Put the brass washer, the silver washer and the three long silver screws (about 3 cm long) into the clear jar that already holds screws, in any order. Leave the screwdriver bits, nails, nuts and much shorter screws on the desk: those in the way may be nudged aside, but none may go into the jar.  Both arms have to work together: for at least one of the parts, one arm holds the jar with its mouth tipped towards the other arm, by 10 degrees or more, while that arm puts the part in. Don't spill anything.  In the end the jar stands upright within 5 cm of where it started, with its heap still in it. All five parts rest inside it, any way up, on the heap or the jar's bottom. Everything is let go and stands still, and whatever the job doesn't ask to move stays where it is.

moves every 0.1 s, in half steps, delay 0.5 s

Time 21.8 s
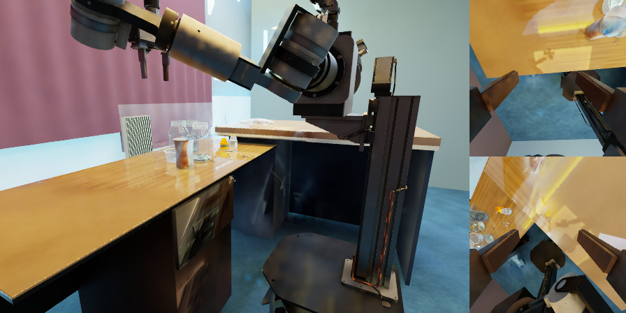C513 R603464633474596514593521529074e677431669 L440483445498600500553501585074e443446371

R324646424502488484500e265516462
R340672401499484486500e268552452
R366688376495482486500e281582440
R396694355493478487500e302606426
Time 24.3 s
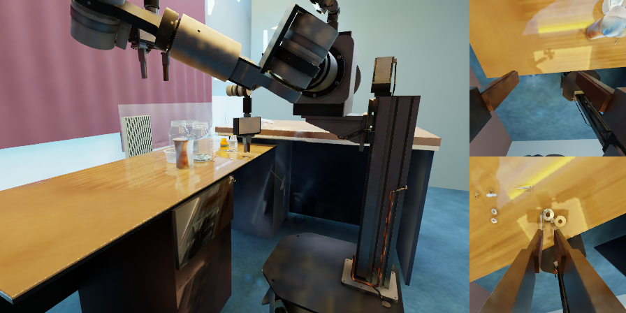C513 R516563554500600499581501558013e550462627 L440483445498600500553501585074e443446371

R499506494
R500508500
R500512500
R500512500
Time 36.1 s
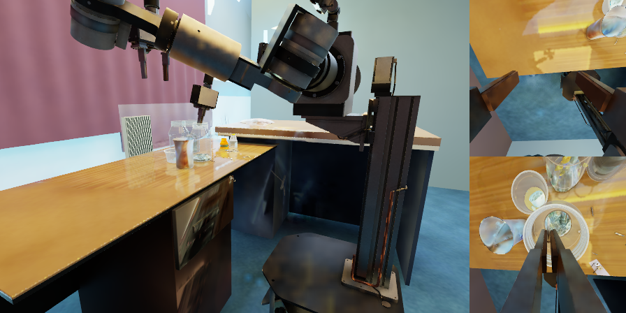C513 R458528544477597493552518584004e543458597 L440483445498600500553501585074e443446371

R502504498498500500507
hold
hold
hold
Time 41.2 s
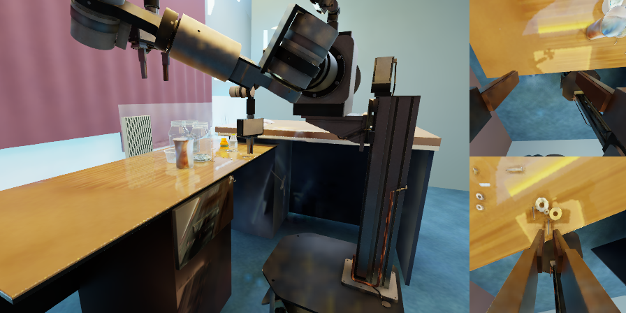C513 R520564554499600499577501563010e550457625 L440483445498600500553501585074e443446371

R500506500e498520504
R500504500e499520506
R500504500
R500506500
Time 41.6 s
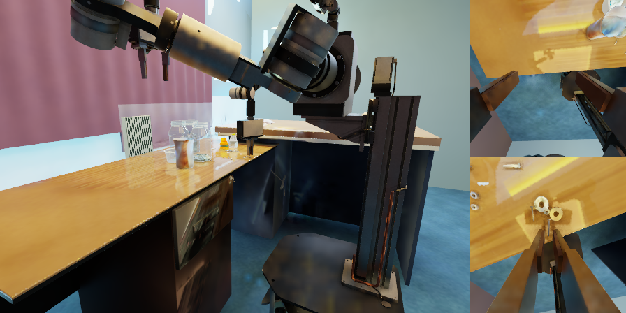C513 R520566554499600499577501563010e550458625 L440483445498600500553501585074e443446371

R500506500
R500504500
R500504500
R500506500
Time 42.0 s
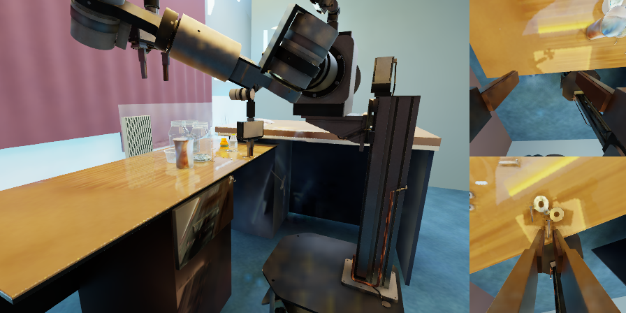C513 R520567554499600499577501563010e550461626 L440483445498600500553501585074e443446371

R500506500e498518504
R500504500e498520504
R500504498
R500504500
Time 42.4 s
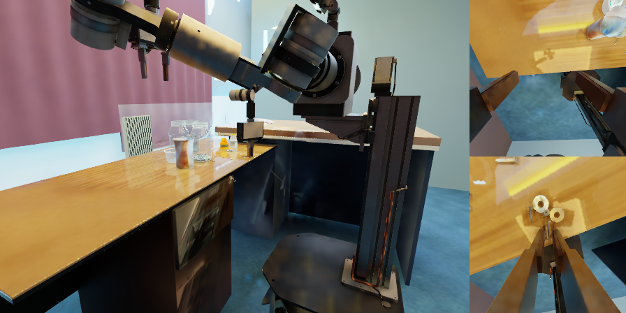C513 R520568554499600499577501563010e549462626 L440483445498600500553501585074e443446371

R500504500
hold
hold
hold
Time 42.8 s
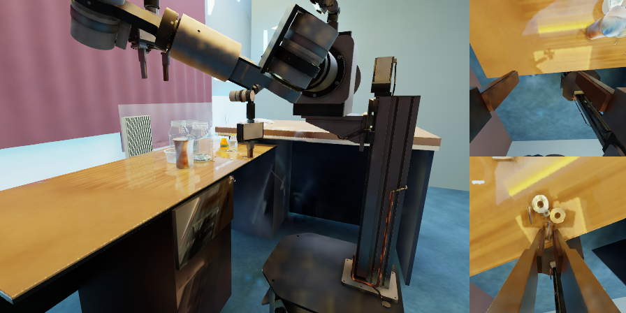C513 R520570554499600499577501563010e549464627 L440483445498600500553501585074e443446371

hold
R500502500
hold
hold
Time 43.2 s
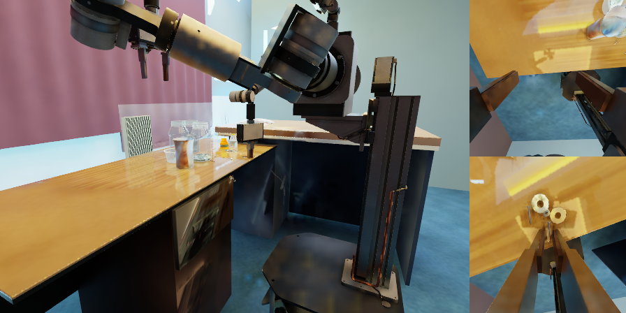C513 R520570553499600499577501563010e549465627 L440483445498600500553501585074e443446371

hold
hold
hold
R500500500
R500498500
R500498500500500500491
R500498500500500500491
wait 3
R500494500
R500486500
R500480500
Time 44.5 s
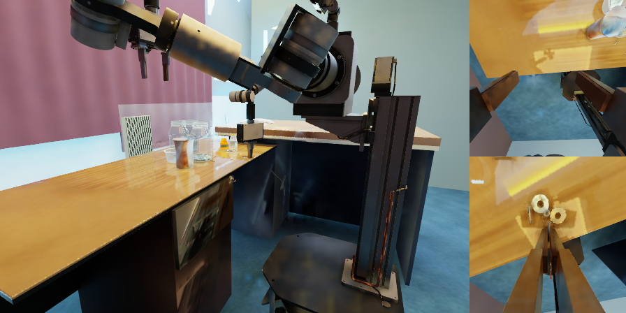C513 R520570553499600499577501563003e549464627 L440483445498600500553501585074e443446371

R500476500
R500486500
Re500508502
Re500510502
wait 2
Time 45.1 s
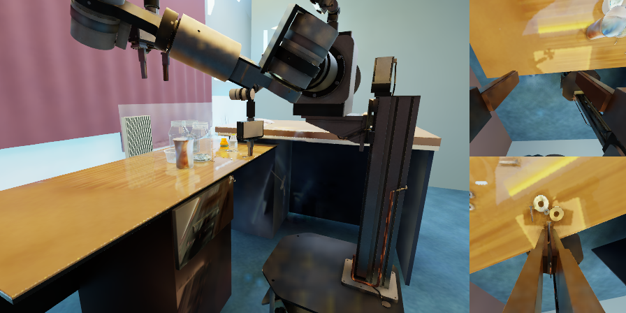C513 R520567553500600499577501563003e550463627 L440483445498600500553501585074e443446371

hold
R467480493496500504499e500492498
R391422474486500519499e504472498
R318354461475500534499e508450497
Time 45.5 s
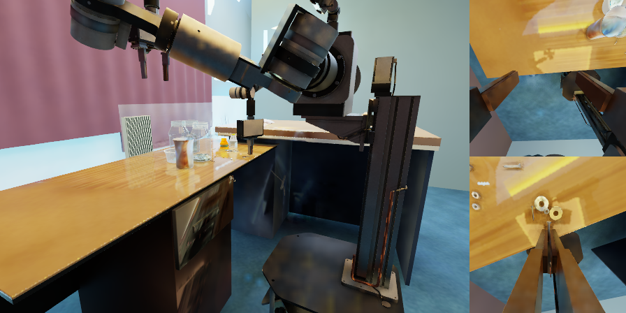C513 R520565553499600499577501563003e550463627 L440483445498600500553501585074e443446371

R294308467472500543499e512440495
R321304481476500540499e514444495
R391366494487500527499e508464495
R458444500495502511498e504484498
R494490501
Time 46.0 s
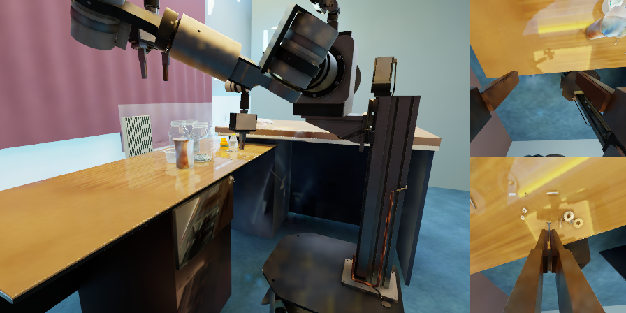C513 R503553549489599491576514563003e550459627 L440483445498600500553501585074e443446371

hold
hold
hold
R488500497
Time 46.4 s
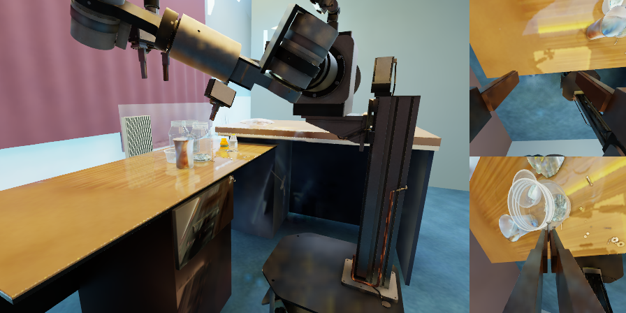C513 R473521546466591477570541559003e552450626 L440483445498600500553501585074e443446371

R478500496
R475500494
R475500494
R475500494
R475500494
R475500494
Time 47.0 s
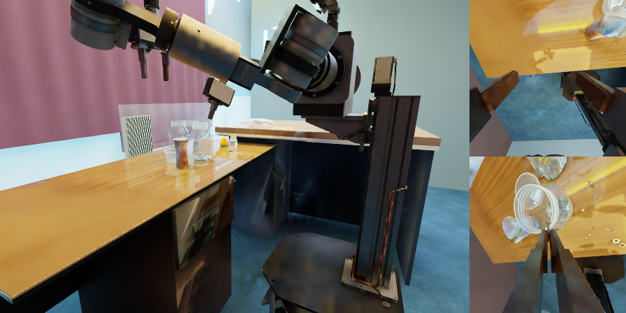C513 R470520546466591477570541559003e552450625 L440483445498600500553501585074e443446371

R476500496
R476504496
R475506494
R484514496
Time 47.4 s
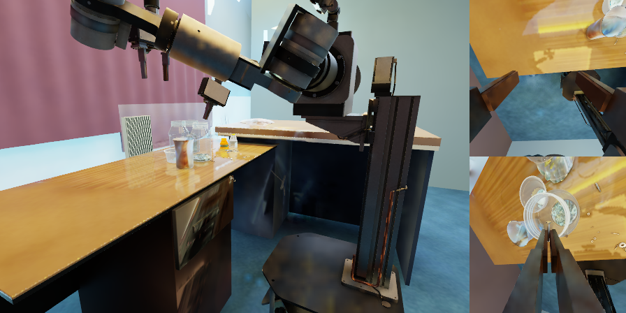C513 R465520545466591477570541559003e550451620 L440483445498600500553501585074e443446371

R490522497
R496524498
R500526500e497526506
R500526500e497528508
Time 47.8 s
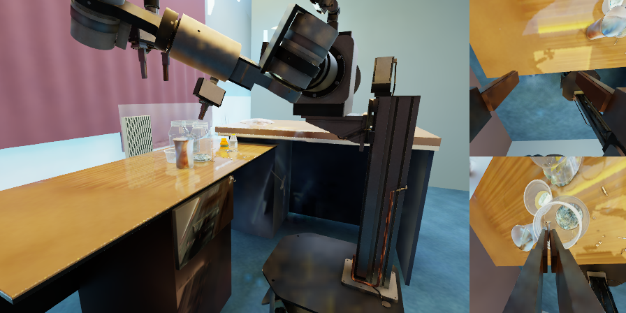C513 R459521544466591477570541559003e548453616 L440483445498600500553501585074e443446371

R500526498
R500526500
R500528500
R500528500
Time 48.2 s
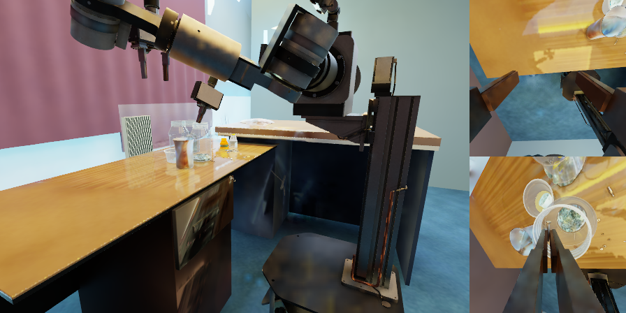C513 R457525544466591477570541559003e547456614 L440483445498600500553501585074e443446371

R502526500
R502514500500500500514
R500504500500500500509
hold
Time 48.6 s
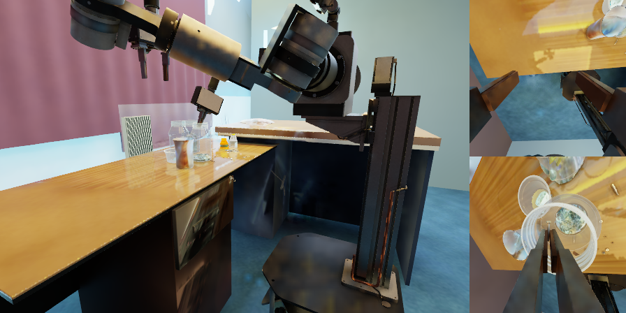C513 R457531543466591477570541559003e546461615 L440483445498600500553501585074e443446371

hold
hold
hold
hold
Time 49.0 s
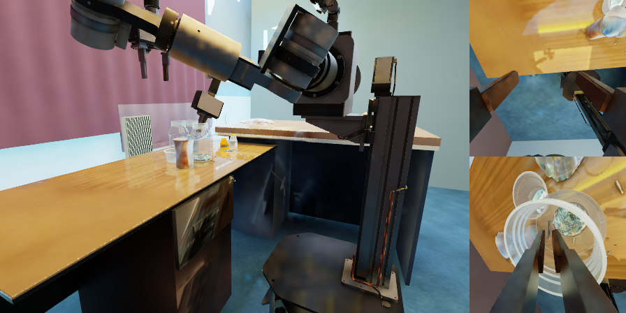C513 R457535543466591477570541559011e546463615 L440483445498600500553501585074e443446371

R500488500
R500476500
R500472500
R500472500
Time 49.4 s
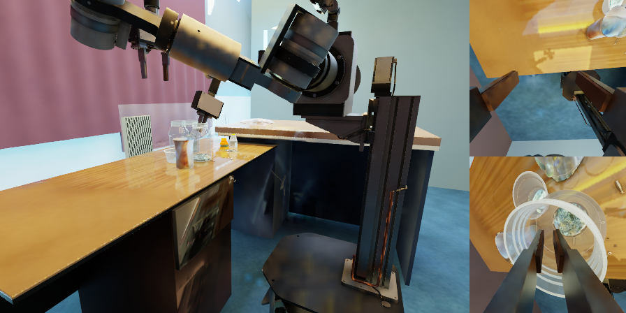C513 R457535543466591477570541559011e546463615 L440483445498600500553501585074e443446371

R500474500
R500474500
R498472500504486504500
R498472500511470507500e500498502
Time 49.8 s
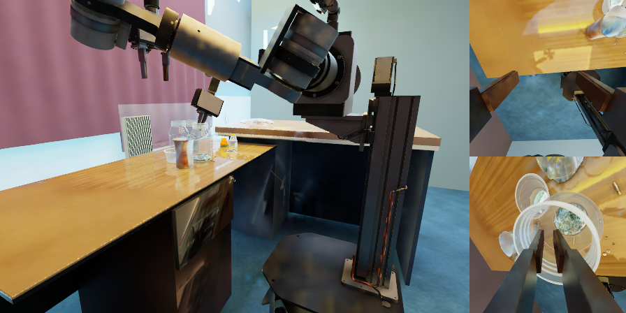C513 R457532543466591477570541559011e546461615 L440483445498600500553501585074e443446371

R504474502513466509512e502498504
R506474499511466509512
R510476503511466509500
R515478505513466509500
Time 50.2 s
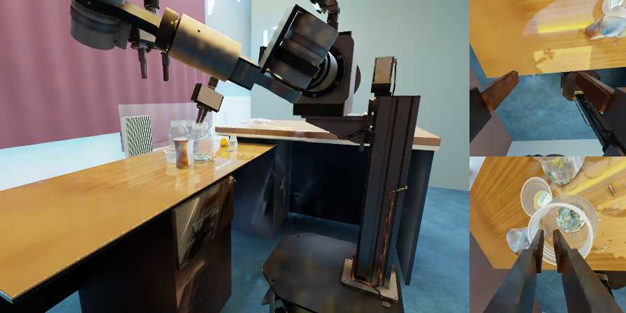C513 R457526544466591477568541561011e546459615 L440483445498600500553501585074e443446371

R519480506513466509500
R520482504513468509500
R521484506513468507500
R519484506513466507500
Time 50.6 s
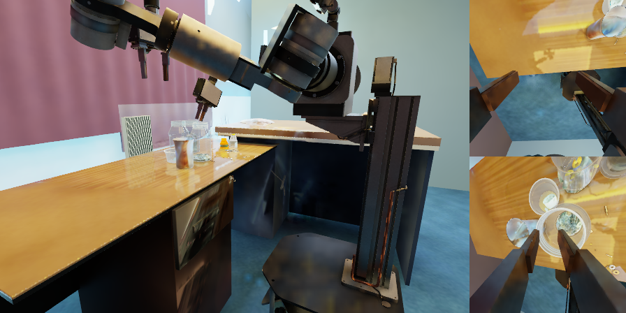C513 R458520544466591477547538579023e547457616 L440483445498600500553501585074e443446371

R519484506513466509500
R521484506511466509500
R512490503507482505500
hold
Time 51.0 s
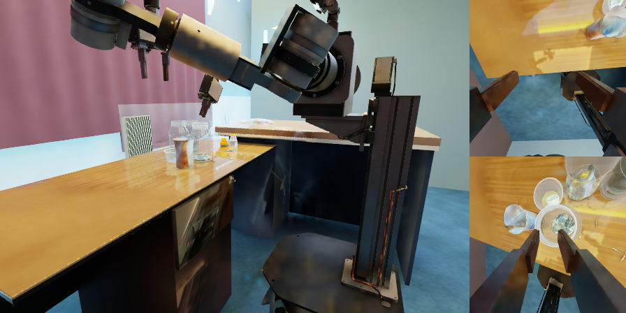C513 R463517545466591477522531592023e549454619 L440483445498600500553501585074e443446371

hold
hold
hold
R516526502504498496500e500506504
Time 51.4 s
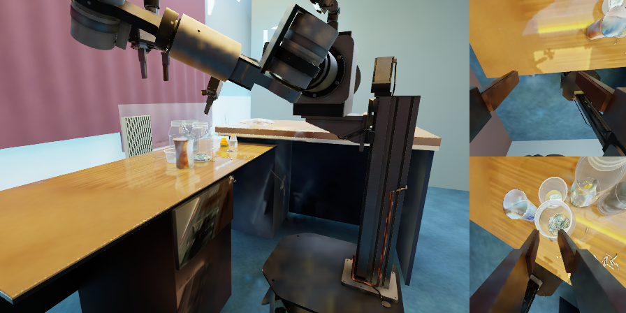C513 R467513546466591477498524597023e550452623 L440483445498600500553501585074e443446371

R563590510511494487500e501518514
R623656525520490476500e503530528
R671692544527488465500e505536532
R694688556527488463500e505536532
R680648557521490468500e507530529
R625590542514494479500e506520520
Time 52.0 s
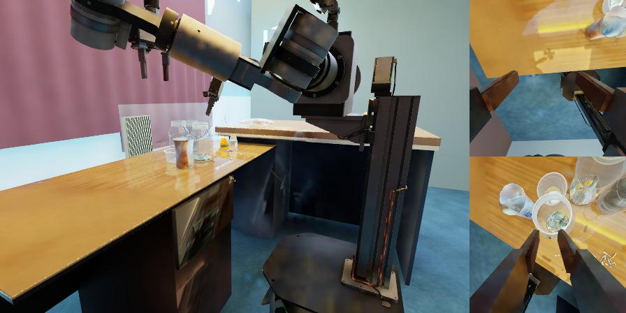C513 R471519547469593479496521598023e550453624 L440483445498600500553501585074e443446371

R546530516505498491500e503508506
R508506503
hold
hold
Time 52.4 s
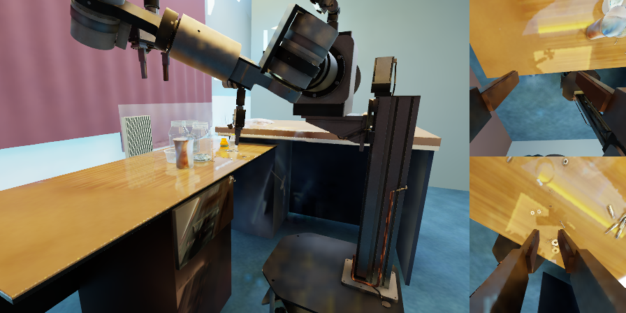C513 R508557557494600495491504599023e551460630 L440483445498600500553501585074e443446371

hold
R500508500
R500516500
R500516502
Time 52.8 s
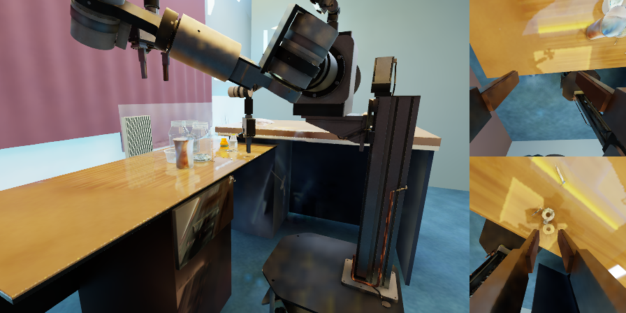C513 R518564560501600499489501599023e552462632 L440483445498600500553501585074e443446371

R500510502
R502510500
R500512500
R500512500
R500506500
R500504500
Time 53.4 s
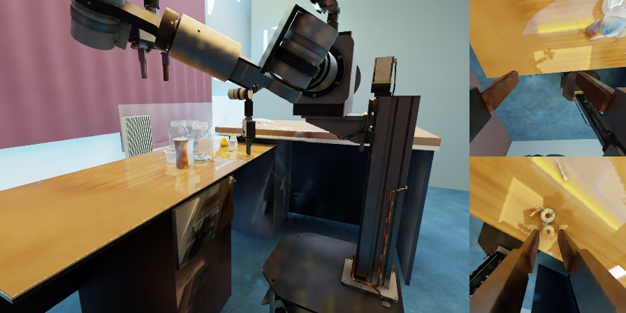C513 R518567561501600499489501599023e552464632 L440483445498600500553501585074e443446371

R500506500
R500504500
hold
R500500500500500500477
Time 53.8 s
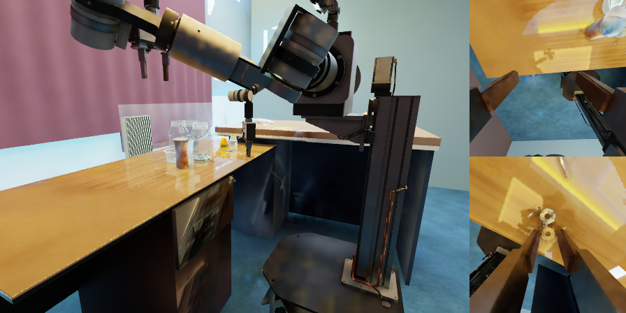C513 R518569561501600499489501599023e551465632 L440483445498600500553501585074e443446371

R500500500500500500477
R500500498500500500485
R500500498500500500485
R500500500500500500485
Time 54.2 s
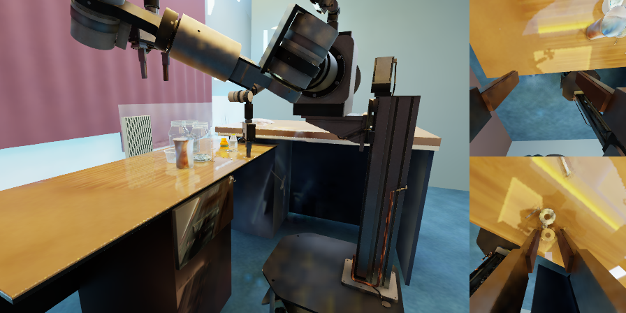C513 R518570561501600499489501599023e551466632 L440483445498600500553501585074e443446371

R500494500
R500486500
R500478500
R500474500
R500486500
hold
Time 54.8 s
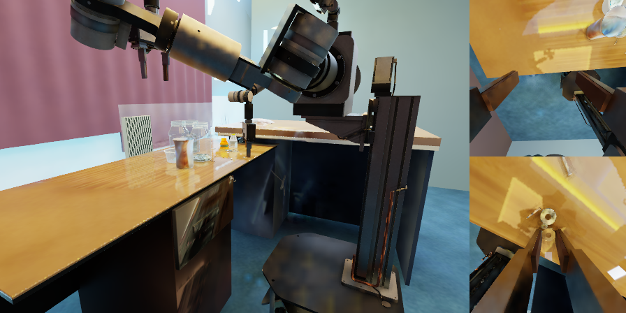C513 R518570560501600499489501599017e551465631 L440483445498600500553501585074e443446371

hold
hold
R471482493499500506490e499492494
R403432477496500518490e494474478
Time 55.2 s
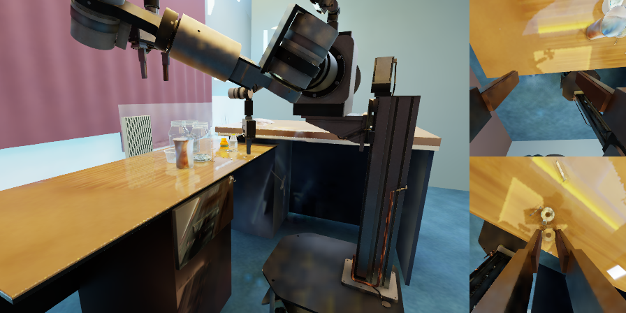C513 R518566561501600499489501599017e552463632 L440483445498600500553501585074e443446371

R338372461493500531490e492454461
R311328452492500539490e491440447
R329314454491500537490e495438444
R368330462493500531490e497446450
R425392477496500518490e499468468
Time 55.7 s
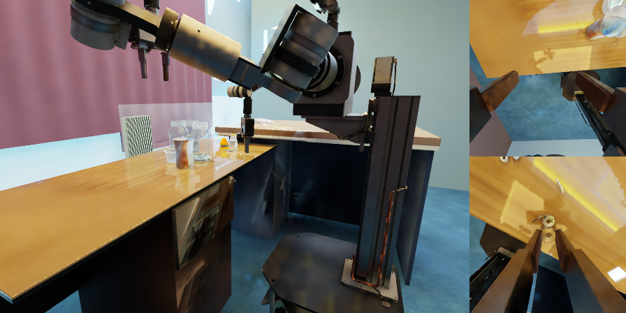C513 R512562559497600498489501599017e552461630 L440483445498600500553501585074e443446371

R473458491497500506490e501488486
R496494498
hold
hold
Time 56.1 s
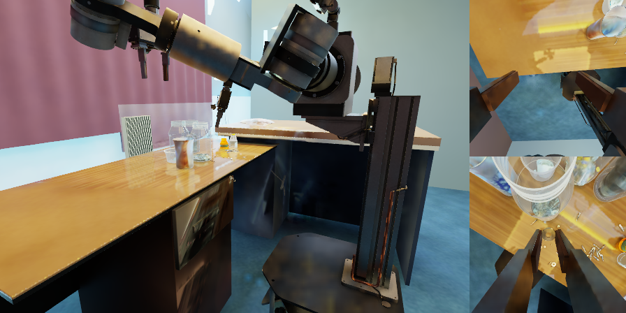C513 R476526550471595492488504599017e550450621 L440483445498600500553501585074e443446371

hold
R490502497
R482506496
R479508494
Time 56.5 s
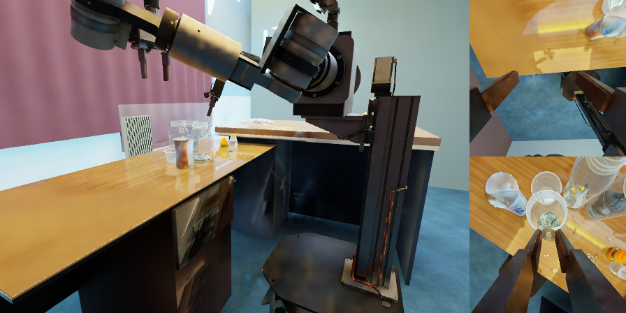C513 R469517548466593491488505599017e550447617 L440483445498600500553501585074e443446371

R477508492
R477508492
R477508494
R479510494
R481512494
R485516495
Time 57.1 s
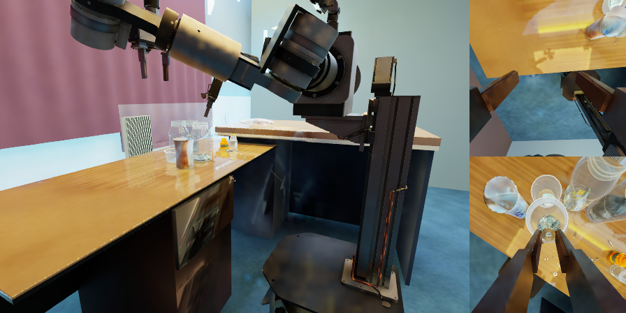C513 R465518547466593491488505599017e549448614 L440483445498600500553501585074e443446371

R487522495
R494524499e492528497
R500524500e494528503
R500524498
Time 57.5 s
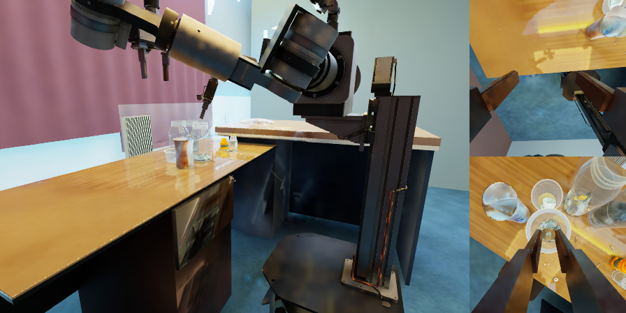C513 R460520546466593491488505599017e547451610 L440483445498600500553501585074e443446371

R500526498
R500526500
R500524500
R500514500500502500514
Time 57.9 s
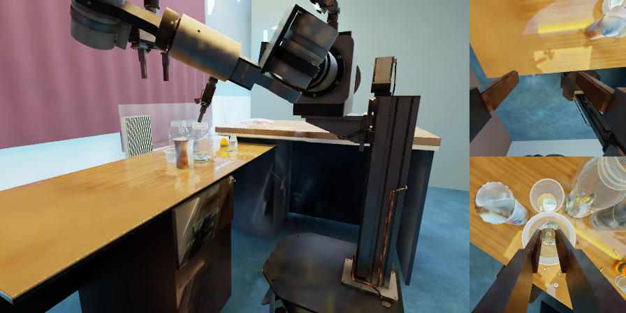C513 R458524545465593491487505599017e546455609 L440483445498600500553501585074e443446371

R502504500500502500508
hold
hold
hold
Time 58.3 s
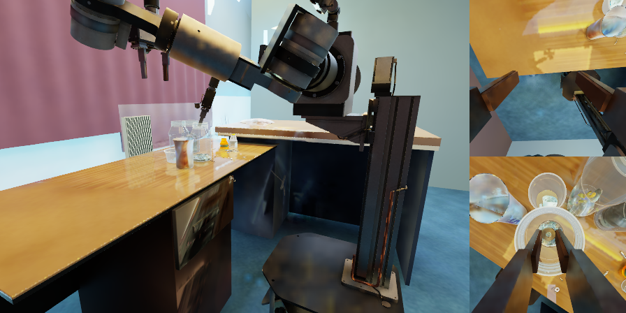C513 R458530545465593491487505599017e545458609 L440483445498600500553501585074e443446371

hold
hold
R500490500
R500478500
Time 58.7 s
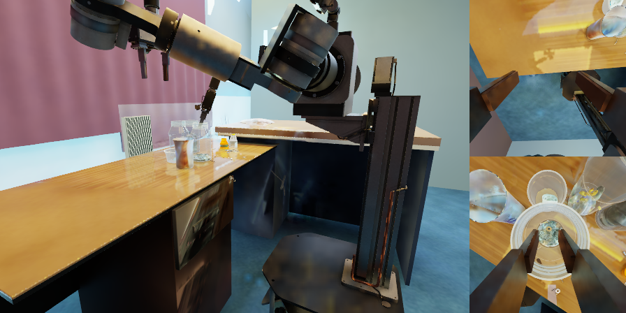C513 R458531545465593491488505599024e545459609 L440483445498600500553501585074e443446371

R498474500
R498474500
R500474500e500500498
R502474500e500500498
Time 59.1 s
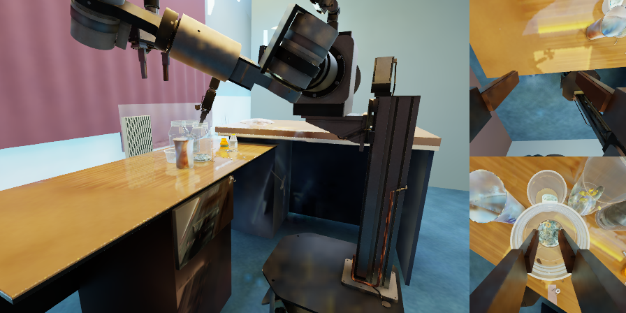C513 R458530545465593491488505599024e545458609 L440483445498600500553501585074e443446371

R506476499
R508476501
R510478503
R514482503
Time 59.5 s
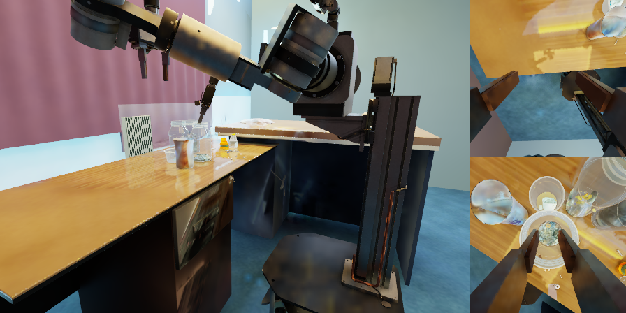C513 R458525545465593491489505599024e545456609 L440483445498600500553501585074e443446371

R518484504
R520484504
R518484504
R519484506
